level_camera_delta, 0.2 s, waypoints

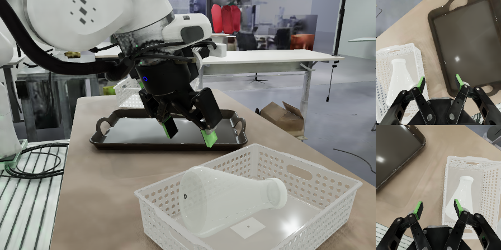R 7 212 523, 33 92 23, 74 -9 -66, 82. L -119 219 1005, 39 92 0, -23 10 -97, 81. Camera 327, 0 33 94, 100 0 0

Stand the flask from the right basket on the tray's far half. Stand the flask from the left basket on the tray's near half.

R523499492492508513500 L515496531500495515500
